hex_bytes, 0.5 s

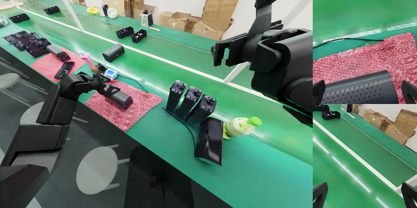R 244 150 319, -1 33 94, 95 -30 11, 99. L -254 391 358, 51 66 56, 72 3 -69, 99. Base. Camera 585, 0 86 50, 100 0 0

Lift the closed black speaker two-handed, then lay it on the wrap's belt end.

80080080080080080001D7676E67FD522621B1901D800800800
